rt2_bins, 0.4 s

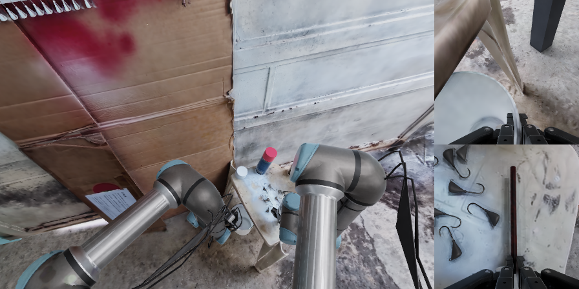R 457 -237 475, 0 -1 -100, -58 -82 1, 7. L 429 -3 366, -29 -49 -83, -79 61 -8, 10. Camera 121 -12 1663, 56 11 -82, 11 -99 -6

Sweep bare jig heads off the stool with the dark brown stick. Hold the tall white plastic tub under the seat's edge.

0 134 138 127 133 134 165 255 128 128 128 128 128 128 255
